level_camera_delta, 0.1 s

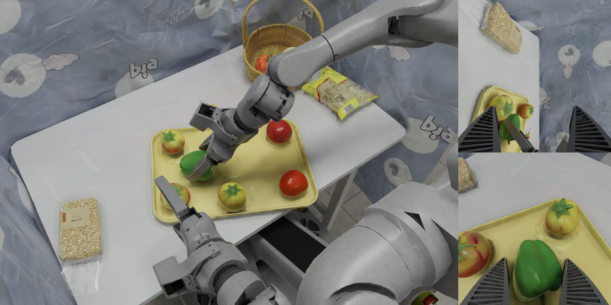R -82 865 622, -48 86 14, 27 0 96, 92. L -120 721 410, -50 38 78, -21 -93 31, 119. Camera 906, 0 80 60, 100 0 0

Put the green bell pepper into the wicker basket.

R502503499500500500491
